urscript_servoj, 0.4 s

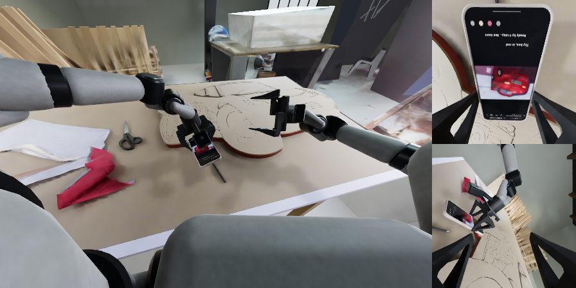R joints -27 65 -35 -113 18 -55 -36, 433 -51 201, 0 100 0, 57 0 82, 89. L joints -80 59 -81 -105 -10 -27 -59, 427 122 70, 0 -21 -98, -44 88 -19, 79. Torso joints 706. Base. Camera 67 61 442, 69 1 -72, 2 -100 1
servoj([-0.4742, 1.1270, -0.6053, -1.9654, 0.3216, -0.9578, -0.6305]) # right
rq_move(4) # right
servoj([-1.3962, 1.0291, -1.4214, -1.8340, -0.1747, -0.4747, -1.0268]) # left
rq_move(31) # left
set_torso([0.706])
set_base([0.000, 0.000, 0.0000])

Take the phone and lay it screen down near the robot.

rq_move(0) # right
servoj([-1.2948, 1.0619, -1.3266, -1.7569, -0.0353, -0.6578, -0.8563]) # left
rq_move(147) # left
set_base([0.000, 0.000, 0.0001])
